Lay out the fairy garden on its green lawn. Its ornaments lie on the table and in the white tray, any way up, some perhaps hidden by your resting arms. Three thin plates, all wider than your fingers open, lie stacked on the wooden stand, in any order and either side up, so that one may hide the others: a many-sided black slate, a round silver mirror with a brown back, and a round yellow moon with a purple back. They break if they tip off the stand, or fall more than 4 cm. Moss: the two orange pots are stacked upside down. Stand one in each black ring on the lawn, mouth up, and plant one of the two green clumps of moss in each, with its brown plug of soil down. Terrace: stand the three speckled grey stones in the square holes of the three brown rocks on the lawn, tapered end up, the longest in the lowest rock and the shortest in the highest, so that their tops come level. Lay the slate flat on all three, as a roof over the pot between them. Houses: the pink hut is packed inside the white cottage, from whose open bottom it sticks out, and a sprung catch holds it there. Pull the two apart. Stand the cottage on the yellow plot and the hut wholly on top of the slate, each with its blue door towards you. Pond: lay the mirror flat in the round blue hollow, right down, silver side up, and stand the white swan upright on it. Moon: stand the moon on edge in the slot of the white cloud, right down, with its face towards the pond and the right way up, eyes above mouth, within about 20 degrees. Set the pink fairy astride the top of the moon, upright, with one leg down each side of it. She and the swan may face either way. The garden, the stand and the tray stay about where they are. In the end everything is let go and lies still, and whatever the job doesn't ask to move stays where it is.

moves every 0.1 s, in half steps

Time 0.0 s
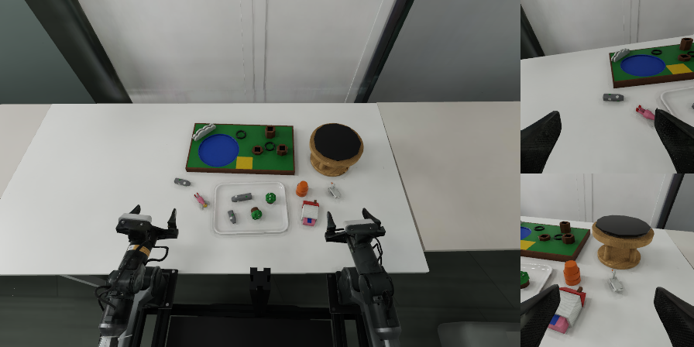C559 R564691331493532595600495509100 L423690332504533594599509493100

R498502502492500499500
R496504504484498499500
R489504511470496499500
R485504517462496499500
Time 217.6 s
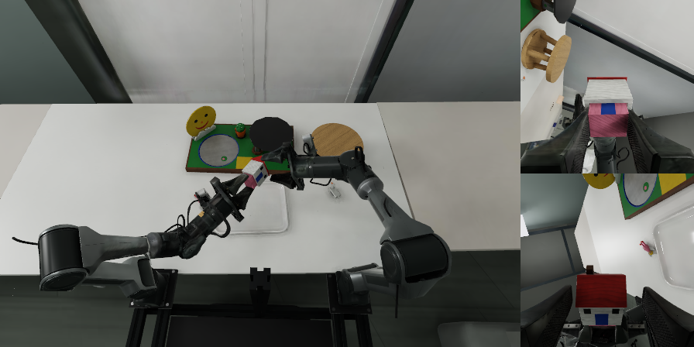C559 R504665353411539523533591474073 L490664343567494574465410525038

R474498504500494504500
R477498508500494504500
R477498510502496504500
R477500510
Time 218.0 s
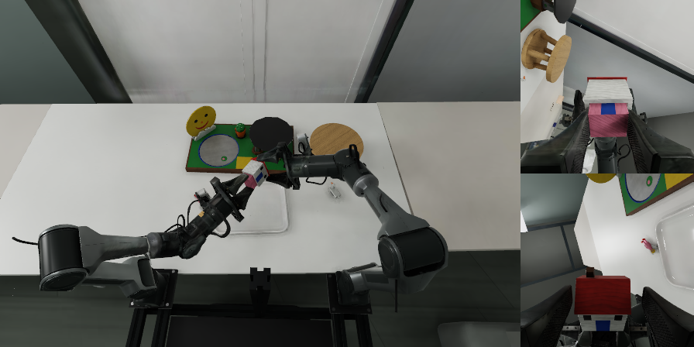C559 R501665354410539520534591474073 L490664343567494574464410525038

R481498508
R487496507
R493494507
R492494505
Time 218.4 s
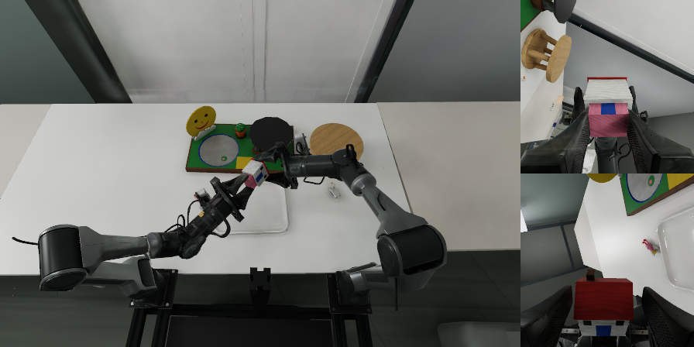C559 R500666354410539520533591475073 L490664343567494574464410525038

R492496505
R492496505
R494496505
R498498502
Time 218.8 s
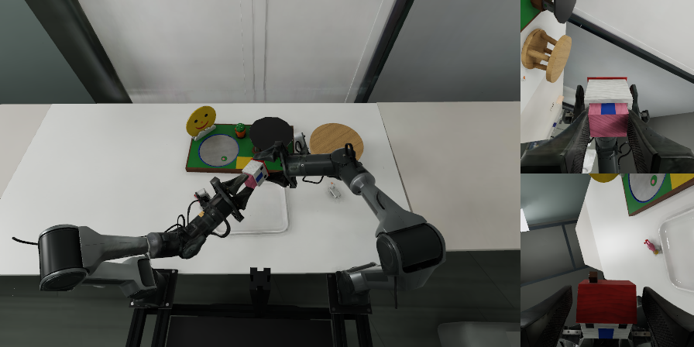C559 R499665355410538520533591475073 L490664343567494574464410525038

hold
hold
hold
R500500498498498500468
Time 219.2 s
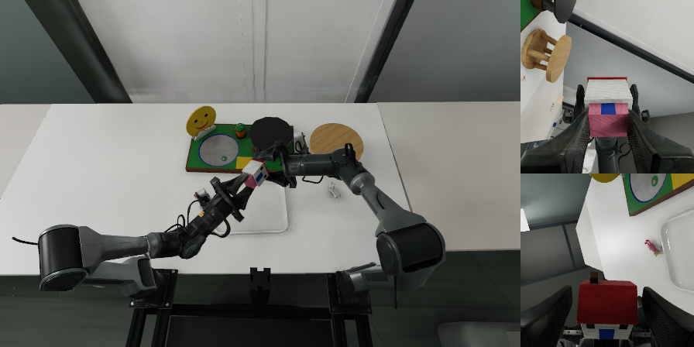C559 R499665355410538520532591475067 L490664343567494574464410525038

R500500498498498500468
R500500498498498500481
R498500496498498500488
R498498496500498500488
R500498496500498500488
R502498502 L498500496
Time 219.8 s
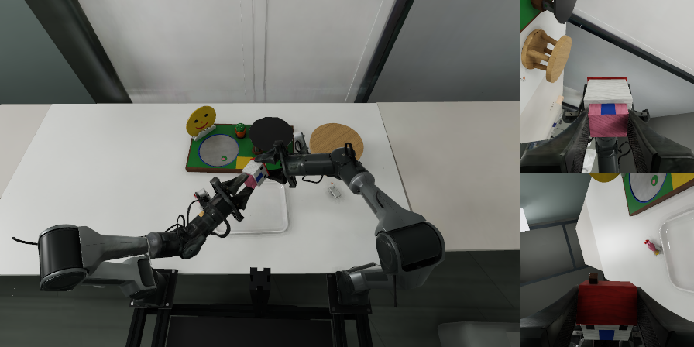C559 R499665355409538520532591475054 L490664343567494574464410525038

R505500506 L495500492
R509500509 L491502487
R513502515 L488502483
R518502523 L486502481
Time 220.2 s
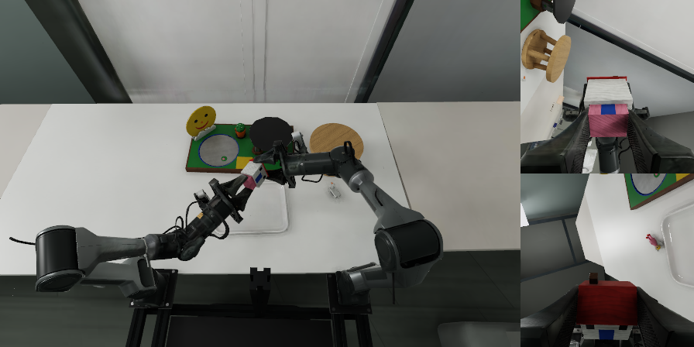C559 R498665354408537515532591475054 L489663342567494574465410524038

R525502534504506498490 L484504479
R530502544506510497490 L482504477
R534502549506514497490 L480506480
R539504557508518495490 L480506482
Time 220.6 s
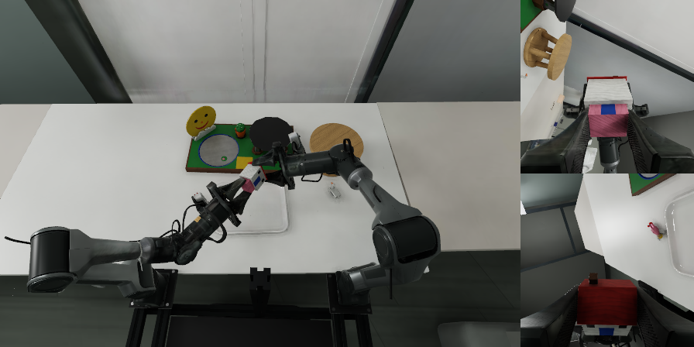C559 R497664351407535508532591474054 L488663339567494574465410525038

R544504568510520495490 L478506482
R547504576511524493490 L476508482
R551506582511528493490 L476508482
R545506574509526493490 L481508490
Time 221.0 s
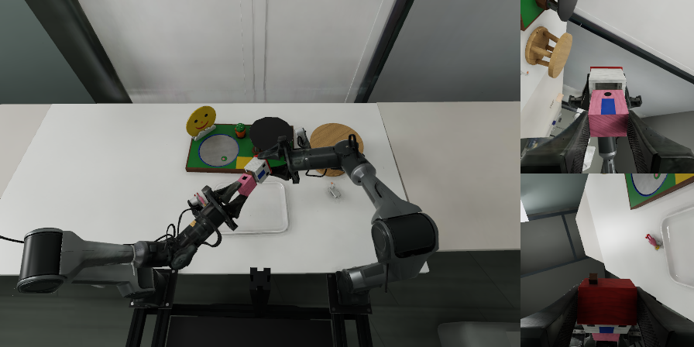C559 R502665358408536514532591475054 L486663336567494574464410526038

R523506538506514495490 L492506495
R510504517504506498490 L494504499
R507504509 L496504500
R507504509 L496504500
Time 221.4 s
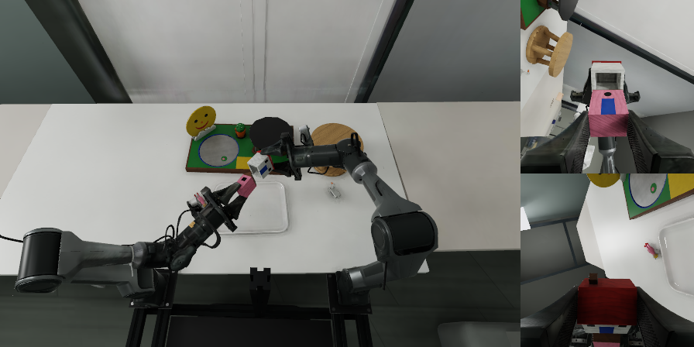C559 R503665361409537517532591474054 L486663336567494574463411526038

R507504509 L496506500
R505502508 L496504500
R503502506 L498504500
hold
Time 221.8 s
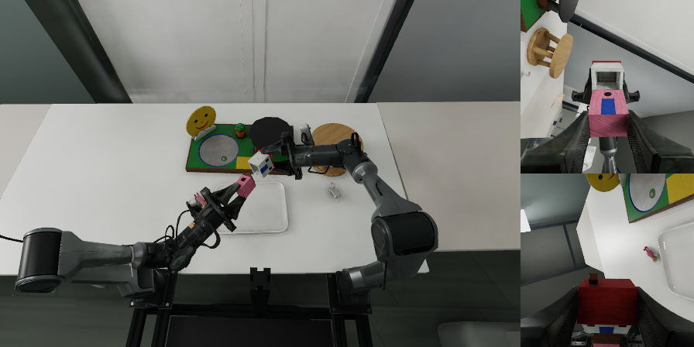C559 R503665362409537519532591475054 L485664336567494574464410525038

hold
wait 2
R497508506506504495490 L488502505503498508490
R491516513511508493490 L479504510507498515490
R484530523521514484490 L461506517512496527490
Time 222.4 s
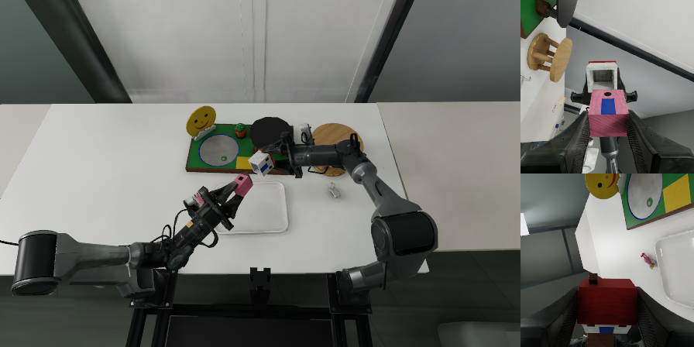C559 R503667364411540524535591478054 L482663337566495575468408522038

R477538530528516479490 L452510520515494535490
R473538536532518475490 L450510520518494543490
R473538538534520473490 L450512520520492544490
R473540540534518471490 L449512518518492547490
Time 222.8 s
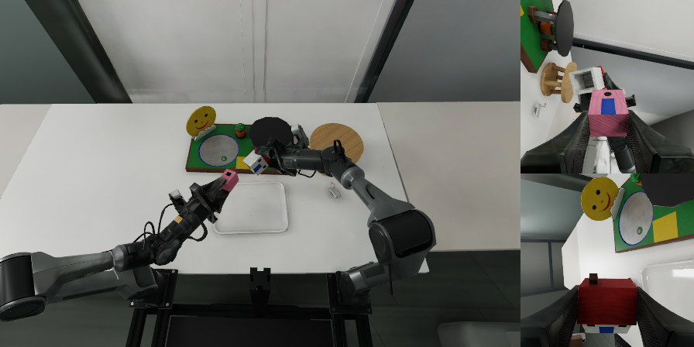C559 R499674370421547540547588491054 L473664341562501578487401511038

R475542540531518469490 L449512518518492547490
R477544540529516465490 L451512518516492547490
R477544540529516465490 L453512518516492547490
R477542540529514463490 L453512518514490549490
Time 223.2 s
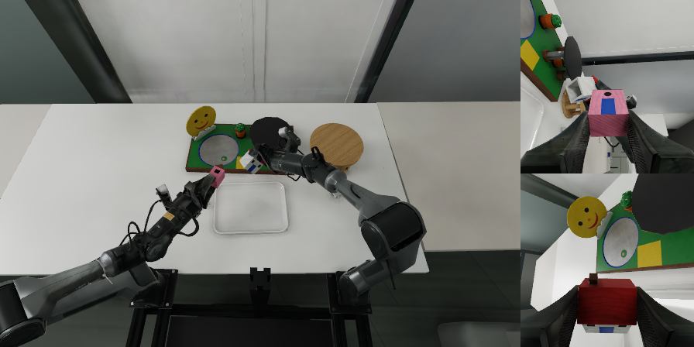C559 R496683376435554554564577500054 L464666344556508583512401502038

R477536540531514463490 L453508518514490549490
R477532540529514463490 L454504520512490547490
R479530540529514461490 L454498520510490545490
R479528538527514462490 L456498520508492547490
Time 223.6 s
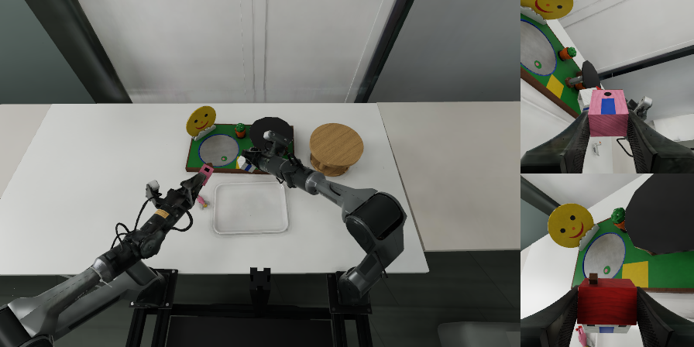C559 R492690382451557566580560507054 L456668348547517587538408498038

R479528538527514462490 L456498520506494548490
R479528536527514460490 L456498520504494548490
R479528536527514460490 L456498520502494548490
R481526534525514460490 L455498518500496550490
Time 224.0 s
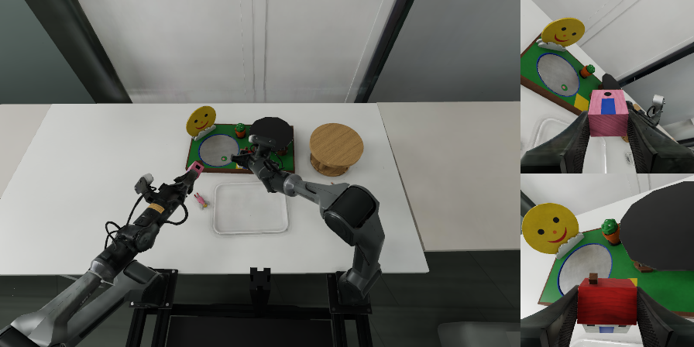C559 R489696387468557576591541508054 L449669350538526589559419498038

R481524534525516460490 L453498518498496550490
R483524532525518462490 L453500518494496549490
R483524532525520462490 L454500520492496549490
R486524525521518466490 L455500518490498545490
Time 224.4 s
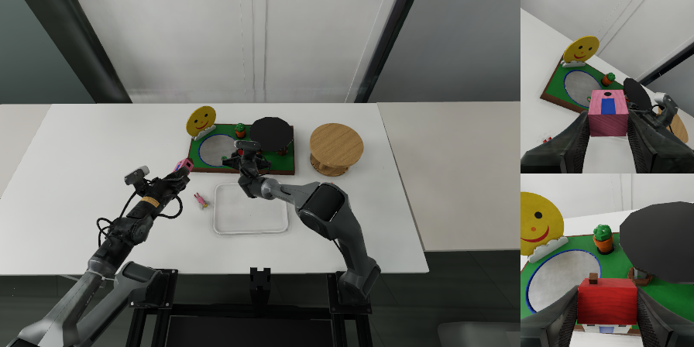C559 R486702393487552584598518504054 L442669353528536589578437500038

R488520519516514473490 L459502518490500541490
R491516513512512479490 L465506515487500533490
R495510508509508487490 L473506512488500527490
R496508504505504492490 L479504510490500519490
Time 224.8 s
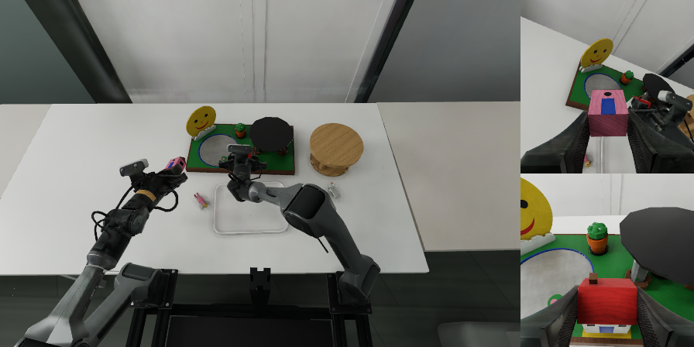C559 R484707396500547588600503499054 L436669355520545587589455503038

R496508500504502496490 L481504510491500515490
R494506501 L481502510491500517490
R492506501504502498490 L483502510491500515490
R492506501504502498490 L483500510491498513490
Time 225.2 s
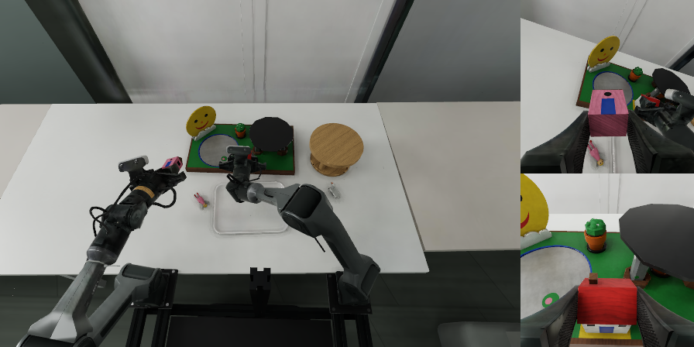C559 R484710396502547588600501497054 L434670356516549585593464504038

R492504499 L487500507493498509490
R494504497 L492500505494498505490
R494504497 L494500505
R494504497 L496500504
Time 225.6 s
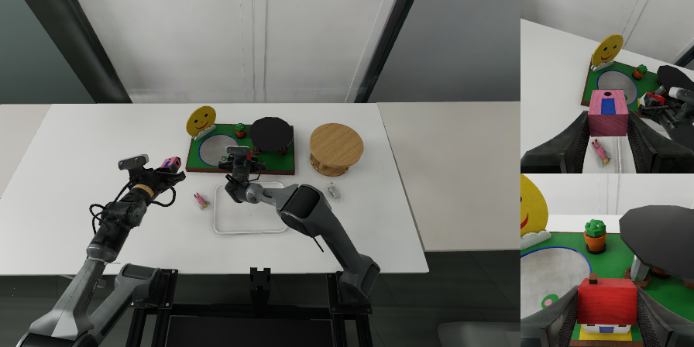C559 R484710397503546589600500497054 L433670357514552584595468504038

R494504497 L496500504
R494504497 L496498504
R494504497 L496498502
R496504496
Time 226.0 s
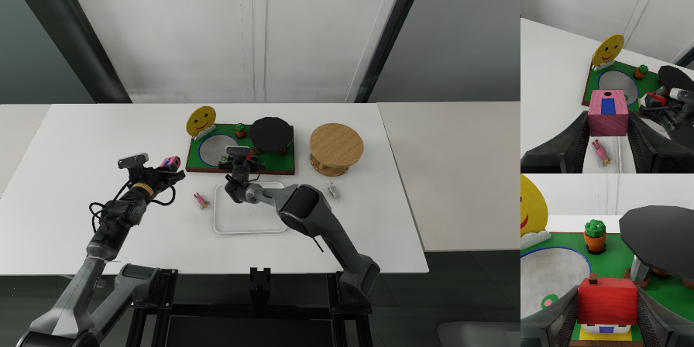C559 R484710397503546589600500496054 L432670357513553584595468505038

R496504498
hold
hold
hold
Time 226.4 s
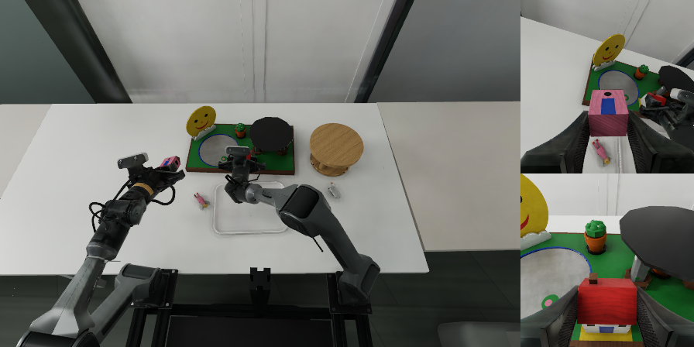C559 R484710397503545589600500496054 L432670357513553584594468505038

R500502498498498500514 L504502502502504502490
R498502498498498500514 L508502503504506504490
R498502498498500500510 L515504507507510509490
R502494500 L519506508509512511490
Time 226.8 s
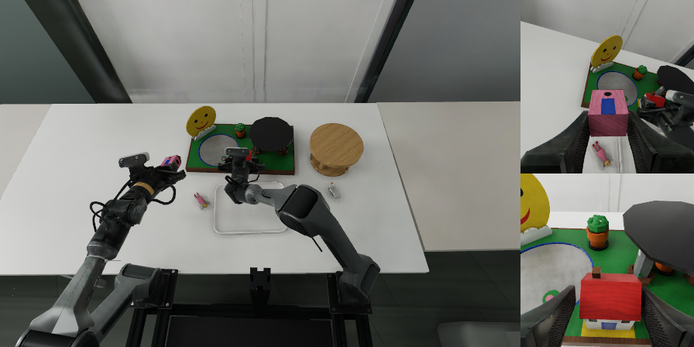C559 R483711396502546589600499498066 L433670358514551585595470502038

R503486494 L523510508509516513490
R503482484 L523510508509516513490
R507474463502500500500 L525510508511518515490
R513468447502500498500 L525508508511516513490
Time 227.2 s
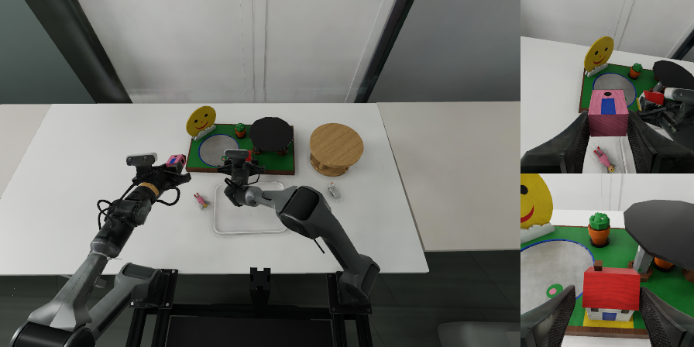C559 R483710393502547588600498499066 L436671359517548586597478493038

R528468433500498498500 L525506508511516513490
R540472430498498498500 L523506508511514511490
R541478442498498500500 L519506506509512511490
R548480448496496504500 L516506505509512511490
